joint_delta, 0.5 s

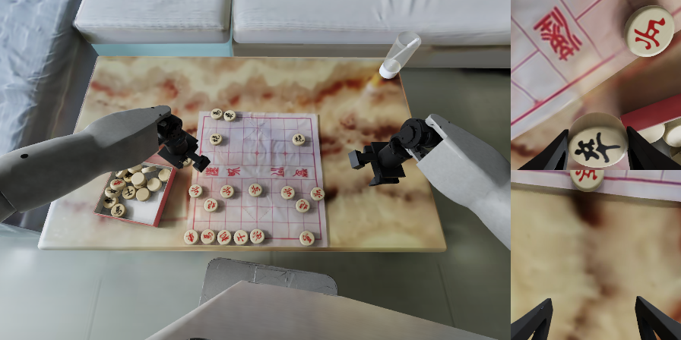R joints -26 -52 50 102 25 -25 80, 468 -225 139, -7 13 -99, 97 23 -4, 67. L joints 30 62 -63 -99 -28 9 69, 452 336 83, -2 2 -100, -89 45 3, 45. Torso joints -485. Base. Head 8 68. Camera 154 66 822, 37 5 -93, 15 -99 0

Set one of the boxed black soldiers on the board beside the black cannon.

R500500500500500500500501 L539408487551470528538495
